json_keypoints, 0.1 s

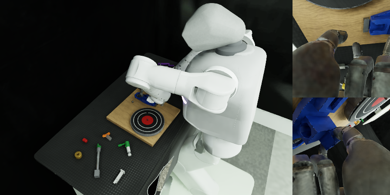R 426 -29 71, 12 70 -71, -99 13 -4, 23, tips -41 -81 195, -39 -112 195, -21 -77 97, -3 -80 91, 17 -87 79. L 315 -28 83, 10 4 -99, 55 -84 2, 19, tips -42 87 193, -41 112 193, -20 80 101, 0 82 92, 19 85 84. Camera -75 837 1086, 35 -61 -71, -86 -51 1
{"right": {"points": [411.5, -113.4, 156.0, 447.0, -32.2, 72.2, 404.2, -26.7, 70.6], "thumb": [-41.1, -81.4, 194.9], "index": [-39.2, -112.4, 195.3], "middle": [-21.4, -76.7, 97.0], "ring": [-2.9, -80.1, 91.3], "little": [17.1, -86.7, 79.3]}, "left": {"points": [303.1, -32.9, 202.8, 326.2, -44.8, 84.0, 304.6, -11.8, 83.0], "thumb": [-41.5, 86.7, 192.5], "index": [-40.8, 112.4, 193.0], "middle": [-20.3, 79.7, 100.5], "ring": [0.0, 81.8, 91.6], "little": [18.9, 85.5, 83.8]}}

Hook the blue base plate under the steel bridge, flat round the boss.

{"right": {"points": [414.4, -113.4, 153.4, 435.7, -30.8, 68.5, 415.9, -28.2, 68.4], "index": [-39.2, -112.3, 195.3]}, "left": {"points": [303.0, -32.9, 202.7, 326.2, -44.7, 83.9, 304.6, -11.8, 83.0], "thumb": [-41.9, 85.8, 193.0]}}
